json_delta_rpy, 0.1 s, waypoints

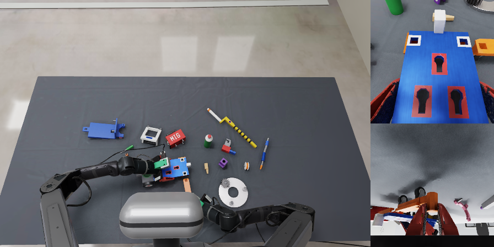R 244 -85 54, 42 56 -72, -81 59 -2, 18. L 403 13 48, 11 -76 -64, -99 -16 1, 86. Camera 65 -30 1208, 45 -3 -89, -3 -100 2

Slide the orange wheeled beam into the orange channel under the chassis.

{"right": {"position": {"x": 4.9, "y": 1.4, "z": 1.8}, "rotation": {"roll": 0.4, "pitch": -0.4, "yaw": -0.2}, "grip": 0.01}, "left": {"position": {"x": -0.3, "y": 1.5, "z": -1.4}, "rotation": {"roll": -1.1, "pitch": 0.1, "yaw": 0.4}, "grip": 0.46}}
